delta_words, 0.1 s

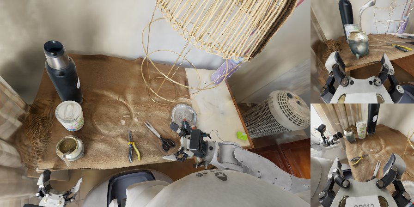R 196 534 145, -94 21 26, 27 0 96, 125. L -131 649 33, 17 -23 96, 98 0 -18, 112. Camera 701, 26 85 46, 96 -29 0

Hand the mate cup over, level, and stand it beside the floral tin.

done
